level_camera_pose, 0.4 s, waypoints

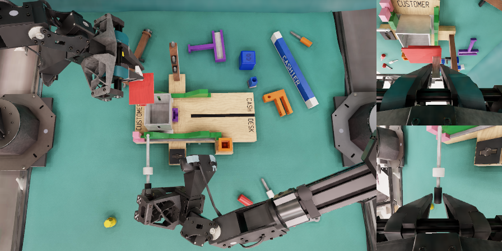R -88 589 -25, -67 68 30, 72 69 5, 14. L -108 493 221, 49 87 3, -5 -1 100, 13. Camera 673, 0 98 22, 100 0 0
R478647244433568530572569505014 L473623305549587503495499600013

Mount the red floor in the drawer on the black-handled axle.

R478647244433568530572569505000 L480628298550587501499500600000
